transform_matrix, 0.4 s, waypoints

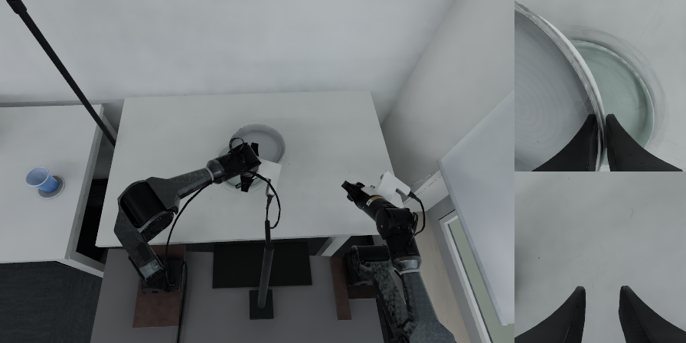R 182 -278 153, 67 7 -74, -40 -81 -44, 23. L 282 17 108, 37 -6 -93, -90 24 -37, 5. Camera -173 21 952, 47 -2 -88, -3 -100 1
right matrix: 0.623 -0.398 0.674 0.182 -0.587 -0.807 0.066 -0.278 0.518 -0.436 -0.736 0.153; gripper: 0.023
left matrix: -0.242 -0.897 0.370 0.282 -0.970 0.236 -0.063 0.017 -0.031 -0.374 -0.927 0.108; gripper: 0.005

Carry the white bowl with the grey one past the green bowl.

right matrix: 0.623 -0.399 0.673 0.182 -0.588 -0.806 0.066 -0.278 0.516 -0.437 -0.737 0.153; gripper: 0.024
left matrix: -0.548 -0.769 0.330 0.284 -0.836 0.517 -0.184 -0.096 -0.029 -0.377 -0.926 0.078; gripper: 0.000
